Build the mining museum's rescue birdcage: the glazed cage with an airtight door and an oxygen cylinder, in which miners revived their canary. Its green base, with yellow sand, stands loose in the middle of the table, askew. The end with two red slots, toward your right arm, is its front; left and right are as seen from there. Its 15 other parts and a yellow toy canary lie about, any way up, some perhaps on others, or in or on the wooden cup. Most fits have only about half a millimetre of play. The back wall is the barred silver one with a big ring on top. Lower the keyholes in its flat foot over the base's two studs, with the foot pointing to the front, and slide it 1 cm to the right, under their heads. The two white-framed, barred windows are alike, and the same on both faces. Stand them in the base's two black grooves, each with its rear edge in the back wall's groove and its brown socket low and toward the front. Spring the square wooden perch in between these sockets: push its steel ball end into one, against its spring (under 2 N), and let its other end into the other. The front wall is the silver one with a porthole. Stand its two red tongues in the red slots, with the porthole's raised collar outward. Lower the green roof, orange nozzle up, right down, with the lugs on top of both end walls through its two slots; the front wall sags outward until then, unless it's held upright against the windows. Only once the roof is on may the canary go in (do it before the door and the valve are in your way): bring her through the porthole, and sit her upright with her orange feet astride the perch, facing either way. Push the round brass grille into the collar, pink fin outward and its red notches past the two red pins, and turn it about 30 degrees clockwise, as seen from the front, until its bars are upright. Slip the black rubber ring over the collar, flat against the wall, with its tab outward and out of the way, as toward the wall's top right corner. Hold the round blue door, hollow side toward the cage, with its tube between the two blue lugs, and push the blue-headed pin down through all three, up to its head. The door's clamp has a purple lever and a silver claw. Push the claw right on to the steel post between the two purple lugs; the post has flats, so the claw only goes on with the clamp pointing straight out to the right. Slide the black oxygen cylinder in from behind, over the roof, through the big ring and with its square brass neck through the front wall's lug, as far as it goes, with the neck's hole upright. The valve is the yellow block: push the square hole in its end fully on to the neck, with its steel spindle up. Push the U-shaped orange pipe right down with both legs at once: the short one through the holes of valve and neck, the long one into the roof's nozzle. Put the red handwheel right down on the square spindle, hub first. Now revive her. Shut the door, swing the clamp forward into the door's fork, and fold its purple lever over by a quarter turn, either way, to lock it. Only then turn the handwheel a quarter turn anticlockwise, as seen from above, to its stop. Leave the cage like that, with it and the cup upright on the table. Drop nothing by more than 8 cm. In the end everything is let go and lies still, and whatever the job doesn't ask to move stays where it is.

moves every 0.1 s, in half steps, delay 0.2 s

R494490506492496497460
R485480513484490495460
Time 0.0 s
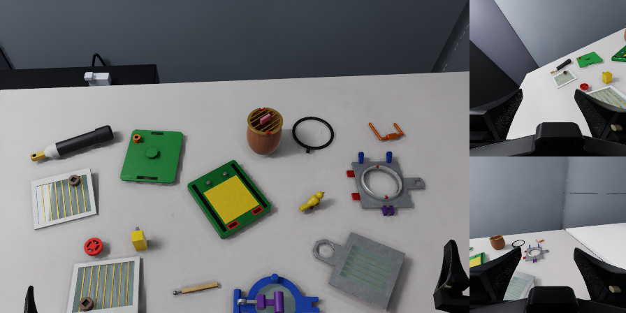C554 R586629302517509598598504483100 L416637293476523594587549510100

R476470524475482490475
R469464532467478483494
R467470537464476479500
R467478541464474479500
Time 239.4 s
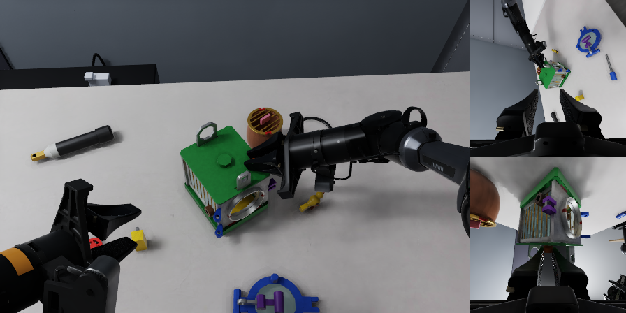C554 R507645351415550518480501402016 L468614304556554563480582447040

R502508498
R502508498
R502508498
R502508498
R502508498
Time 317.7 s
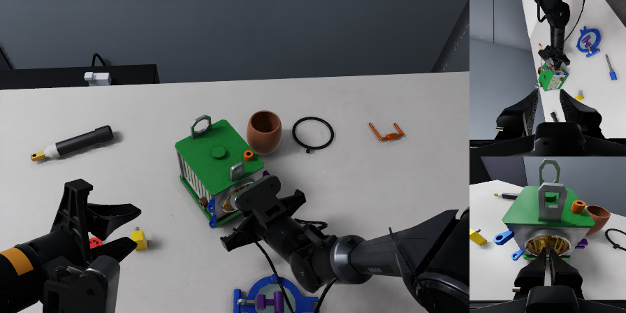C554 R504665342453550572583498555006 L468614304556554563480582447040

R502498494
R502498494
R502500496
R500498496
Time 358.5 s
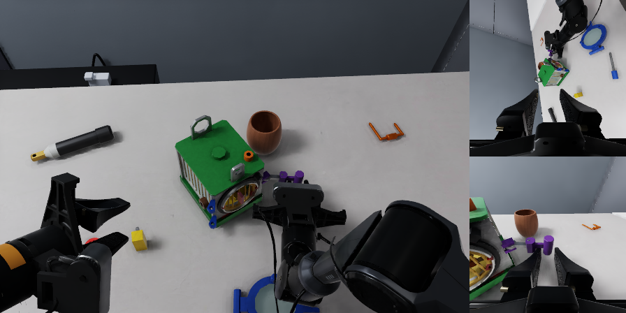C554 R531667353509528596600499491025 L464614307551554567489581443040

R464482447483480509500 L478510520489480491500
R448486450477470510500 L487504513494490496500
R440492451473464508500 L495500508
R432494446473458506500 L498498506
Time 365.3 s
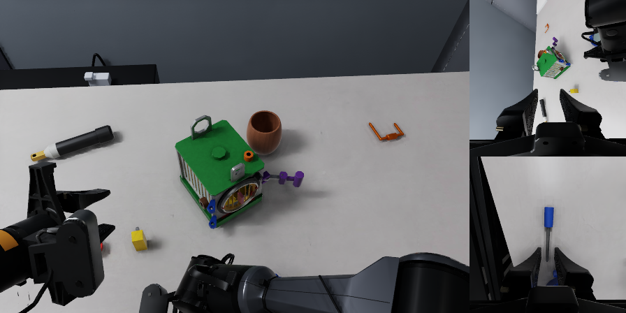C554 R489678290494600503506498600025 L458616312544557569505575434040

hold
R500500500498502500475 L506496500493496493492
R500500500498502500475 L512490499487492487492
R500488500500502500490 L518484499476486480495
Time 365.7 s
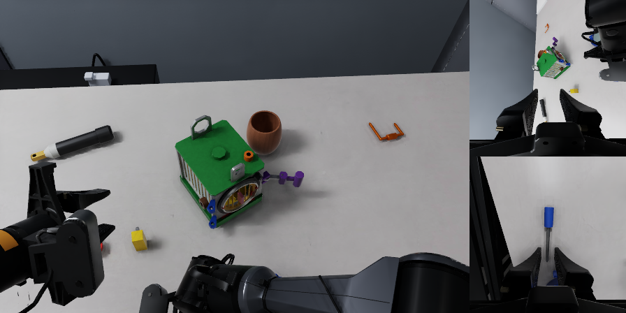C554 R489678290494600503506498600018 L458616312544557569505575434039

R500478502 L525484494468484475500
R510452499498500504500 L527484492464484473500
R518424497495500510500 L527484492464484473500
R518426499495500510496 L519490491473488482500
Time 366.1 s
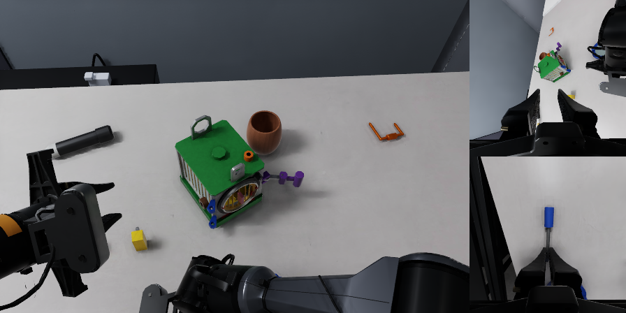C554 R489677290494600502507498600005 L461612313546559567520566428033

R530428498493500515496 L517492491475490484500
R543430493490498519496 L515494491477490486500
R551422490488498523496 L517490491475488484500
R535442493491498517496 L513494491481492488500
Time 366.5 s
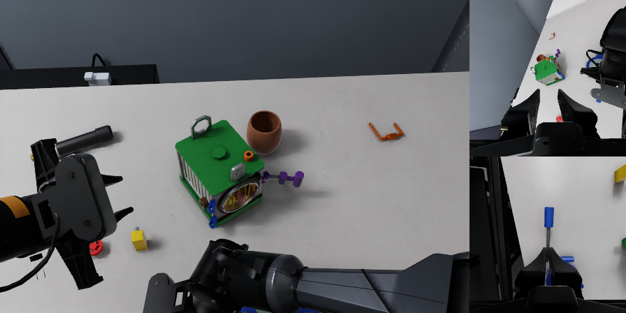C554 R492667289487599499507502600005 L465610313548562561534551421033

R533442491490496523496 L515492493479492486500
R541436487490496529496 L517488493475490484500
R537440487492496527496 L517488491475490484500
R527438492493496534496 L523484490472488480500
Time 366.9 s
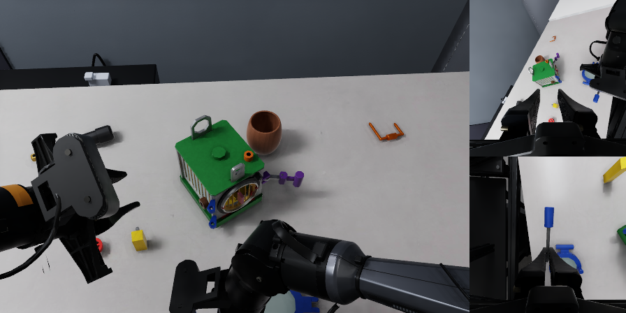C554 R499658287476597492507510599005 L467607313550564558543540419033

R522436496493498540496 L527482490468486475500
R513432507496498546496 L531480490464482471500
R501428518500498550496 L531480490462482469500
R489426535506500551496 L531484490460482469500
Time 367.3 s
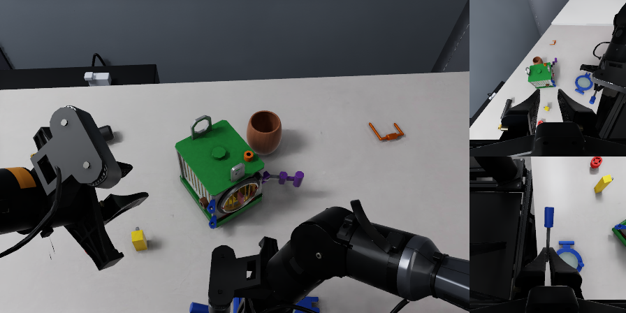C554 R504649286458590488504516599005 L470604314553565554554523419033

R482426549512502549496 L531488490462482469500
R485444535509502535496 L521494490472488480500
R485448543512502531496 L519498489475490482500
R486444553514504529496 L519500489476490480500
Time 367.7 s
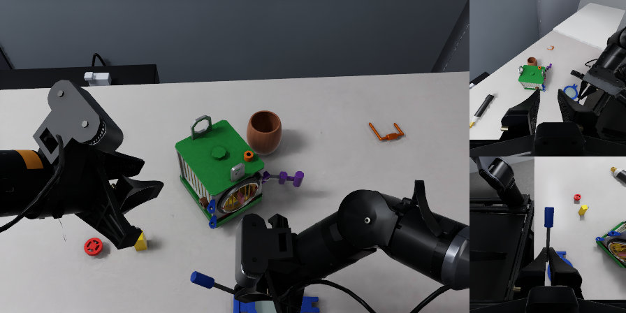C554 R502639292436576490502514599005 L475600314559565548565498424033

R486444555516504529496 L521500492476490480500
R483440563518506529496 L521502492476490480500
R485444563518506526496 L517506493477490482500
R487448561516506523496 L515506493479490484500
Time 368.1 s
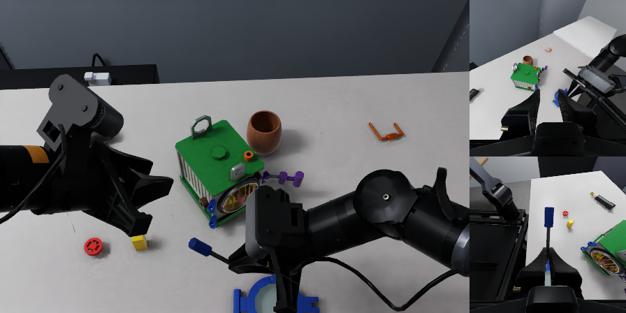C554 R500632300425566497504508600005 L478600313563564545568482429033

R490456553515504519496 L512508495481492486500
R493468538511502513496 L508510495487494491500
R494472530509502511496 L508512495489496493500
R496474526507502511496 L506512496488496495500
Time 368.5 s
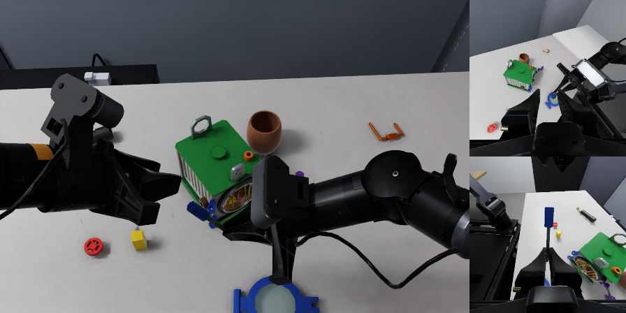C554 R498626309418557505507502600005 L480599313566562542570470435033

R496472528507502511496 L506510496490496495500
R496474526507502509496 L506510496490496495500
R496476522507502509496 L506510496492498495500
R496478520507500507496 L506510496492498495500
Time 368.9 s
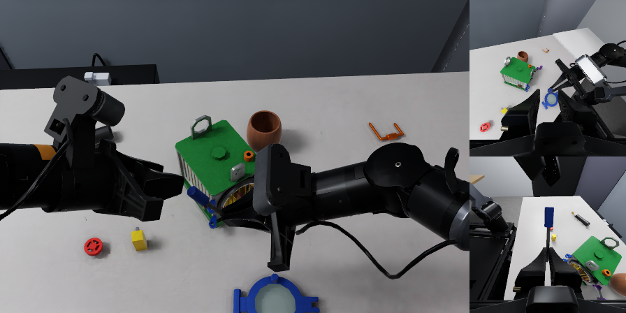C554 R498624313416553508509499600005 L481600313567562541570465438033

R498478520507502507496 L506512496492498495500
R498478520507502507496 L506512496492498495500
R499480516506500506496 L504510496494498498500
R499484512504500504496 L502508496
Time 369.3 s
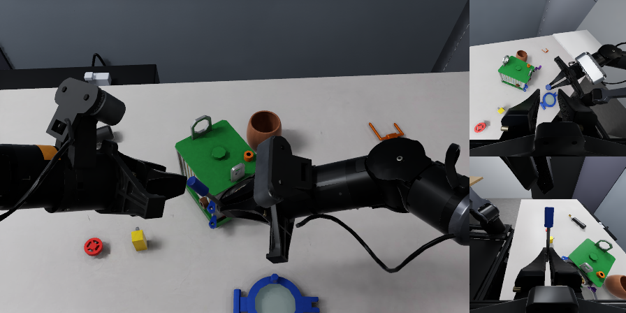C554 R497622316415551510510497599005 L482600313568561540570461440033

R497486508 L502508496
R498488506 L502508496
R498488504 L502508496
R498488504 L500506496
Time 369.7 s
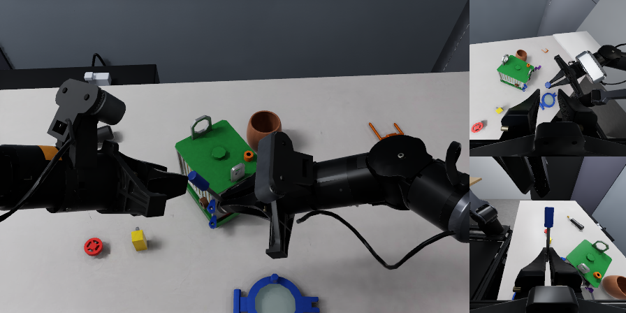C554 R497621317414550511510496599005 L482601313568561540570460441033

R500490502 L500504496
R500494500
R500496498
hold
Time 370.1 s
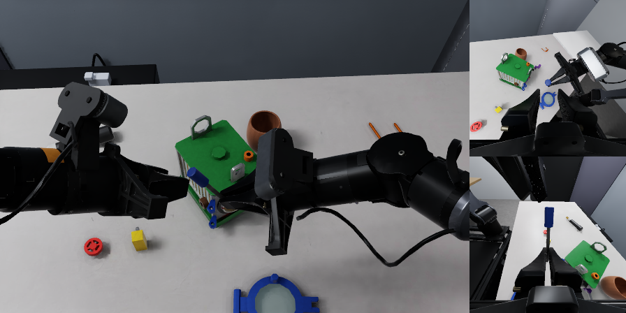C554 R497620318414549512511495599005 L482602313568562540570459442033

hold
hold
hold
L508506505
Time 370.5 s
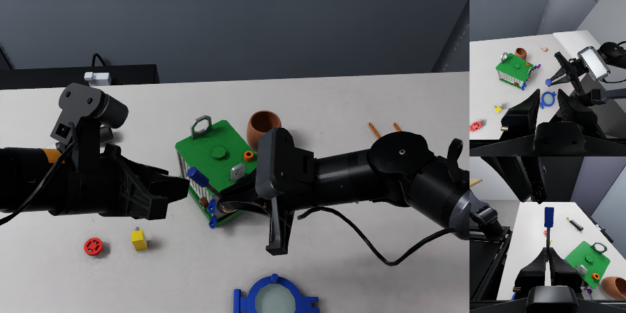C554 R497620317414549511510495599005 L482602312568562539570459442033

L515514509498500498500
L521520514
L523524516
L521520516
L519516514
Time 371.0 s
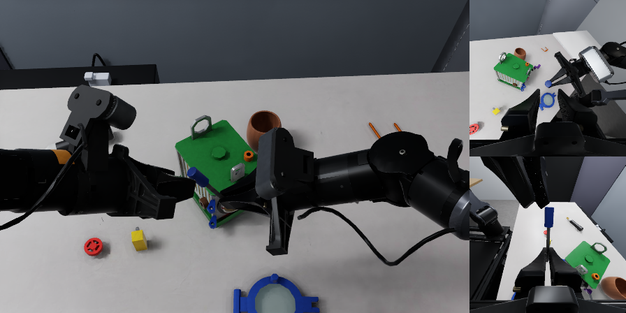C554 R497620317414549511510495599005 L484604313568561539570459442033

L517514511
L515514509
L513512507
L513512507
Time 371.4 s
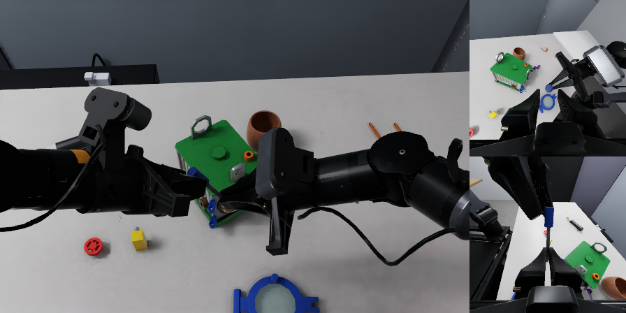C554 R497620317414549511510495599005 L487606315569561539570458442033

L513512509
L509510507
L506506504
L504504502
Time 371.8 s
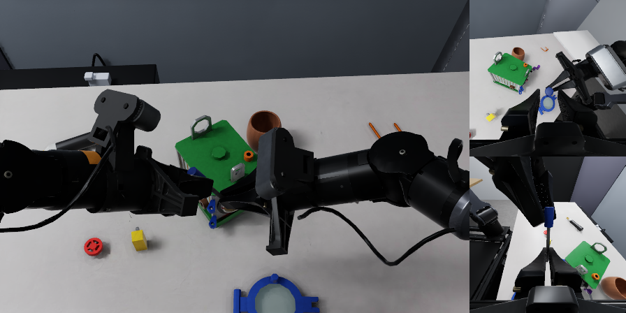C554 R497620317414549511510495599005 L489608316569561539570458442033

L504502502
L504502502
L504502502
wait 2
L500498500500502500468
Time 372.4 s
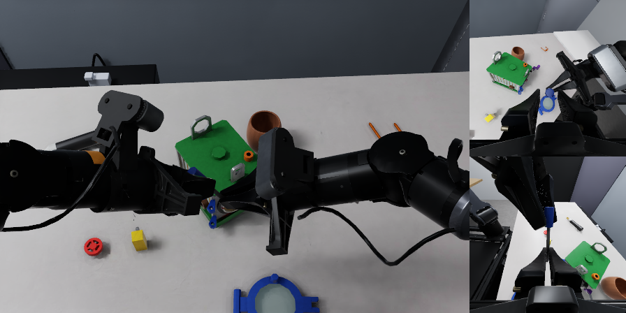C554 R497620317414549511510495599005 L489609317569561539570458443033

L500498500500502500468
L500498500500502500483
L500498500500500500487
L500498500500500500487
